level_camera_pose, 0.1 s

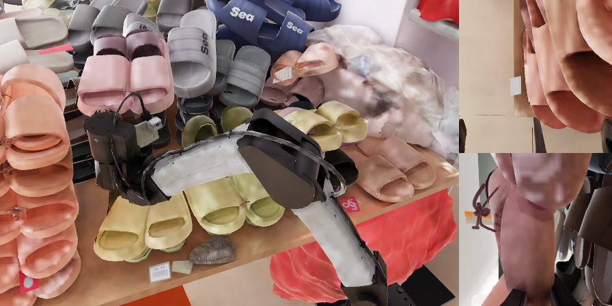R -254 461 667, -30 -4 95, 6 100 6, 15. L -467 427 391, -15 89 42, 93 -3 38, 98. Camera 729, 0 65 76, 100 0 0
R437615417470496595506600506015 L383607348485589542593497538098

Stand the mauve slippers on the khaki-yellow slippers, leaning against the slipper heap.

R437626418470504595513599500009
